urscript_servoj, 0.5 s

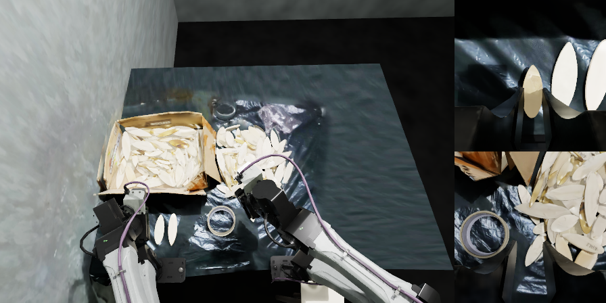R joints 45 45 31 -23 6 4, 192 -58 139, 62 49 -61, 62 -79 0, 32. L joints 30 35 17 -48 15 27, 122 270 32, 47 -2 -88, 0 -100 3, 21. Camera -48 -10 918, 45 1 -89, -1 -100 -1
servoj([0.7913, 0.7930, 0.5344, -0.3953, 0.0978, 0.0713]) # right
rq_move(163) # right
servoj([0.5306, 0.6069, 0.3011, -0.8420, 0.2602, 0.4695]) # left
rq_move(194) # left

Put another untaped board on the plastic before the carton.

rq_move(160) # right
servoj([0.5262, 0.5876, 0.2630, -0.7791, 0.2634, 0.4631]) # left
rq_move(255) # left
